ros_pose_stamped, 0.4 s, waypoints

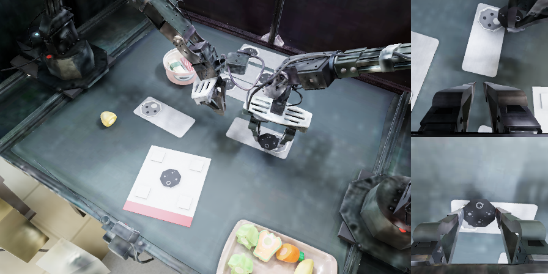R 38 -159 49, -1 1 -100, -14 99 1, 46. L 58 -16 58, 5 -48 -88, -95 -29 10, 10. Camera -434 -263 683, 51 31 -81, 52 -86 0
right_pose: {position: {x: 0.0381, y: -0.1586, z: 0.0495}, orientation: {x: 0.072, y: -0.997, z: -0.003, w: 0.003}}
right_gripper: {position: 0.0457}
left_pose: {position: {x: 0.0584, y: -0.0165, z: 0.0575}, orientation: {x: 0.785, y: -0.568, z: 0.167, w: 0.183}}
left_gripper: {position: 0.0095}

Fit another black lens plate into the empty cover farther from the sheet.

right_pose: {position: {x: 0.0649, y: -0.1689, z: 0.0384}, orientation: {x: 0.059, y: -0.998, z: 0.001, w: 0.000}}
right_gripper: {position: 0.0411}
left_pose: {position: {x: 0.0623, y: -0.0432, z: 0.0403}, orientation: {x: 0.764, y: -0.597, z: 0.169, w: 0.173}}
left_gripper: {position: 0.0093}
